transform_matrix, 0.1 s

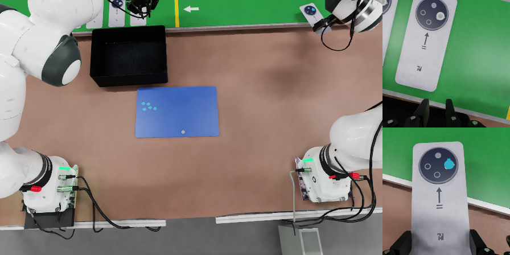R 585 -609 97, 31 11 -94, 31 -95 -1, 74. L 657 159 121, 12 1 -99, 26 -97 2, 24. Camera -158 -8 1029, 31 -1 -95, -4 -100 0
right matrix: 0.896 0.315 0.313 0.585 0.294 -0.949 0.112 -0.609 0.332 -0.009 -0.943 0.097; gripper: 0.074
left matrix: 0.958 0.258 0.122 0.657 0.259 -0.966 0.010 0.159 0.120 0.022 -0.993 0.121; gripper: 0.024

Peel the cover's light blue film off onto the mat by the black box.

right matrix: 0.869 0.384 0.312 0.551 0.359 -0.923 0.136 -0.576 0.340 -0.006 -0.940 0.105; gripper: 0.060
left matrix: 0.926 0.364 0.096 0.622 0.362 -0.931 0.043 0.165 0.105 -0.006 -0.994 0.131; gripper: 0.023
